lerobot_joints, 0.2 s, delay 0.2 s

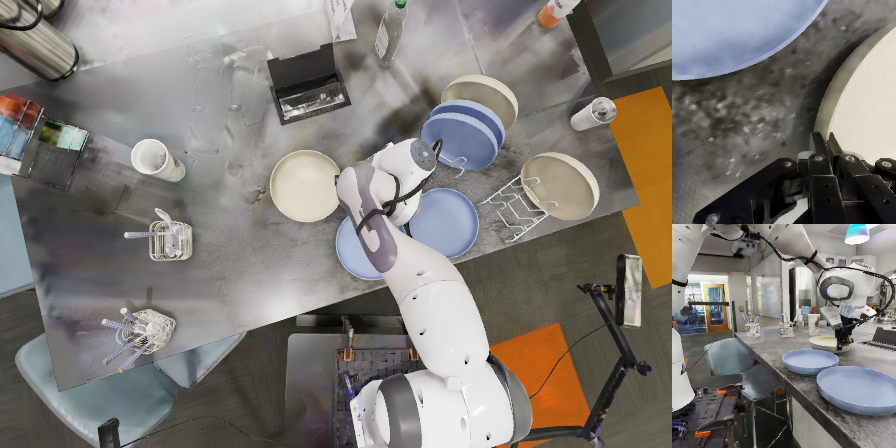R joints 0 30 6 -102 28 130 -17, 647 134 38, -3 40 -91, -2 91 41, 6. Camera 450 206 988, 10 -6 -99, 2 -100 6
{"j1.pos": -0.4, "j2.pos": 30.5, "j3.pos": 5.8, "j4.pos": -102.3, "j5.pos": 28.0, "j6.pos": 130.3, "j7.pos": -16.6, "grip.pos": 7}

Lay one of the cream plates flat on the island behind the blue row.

{"j1.pos": -0.9, "j2.pos": 31.5, "j3.pos": 5.9, "j4.pos": -101.1, "j5.pos": 28.6, "j6.pos": 131.2, "j7.pos": -16.9, "grip.pos": 0}
